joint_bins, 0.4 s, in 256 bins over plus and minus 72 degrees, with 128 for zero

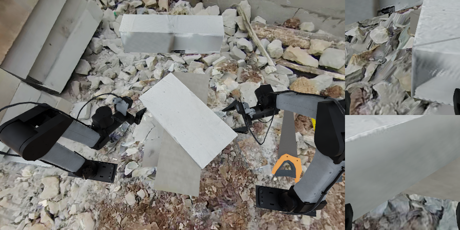R joints 13 126 69 -42 -67 -97, 293 -172 131, -27 88 -38, 96 27 -5, 98. L joints -21 102 10 69 5 3, 319 260 141, 82 -42 -39, -46 -89 -1, 98. Camera 52 -3 831, 32 11 -94, 14 -99 -7

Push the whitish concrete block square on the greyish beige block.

127 132 131 128 130 126 255 128 128 124 123 131 130 255
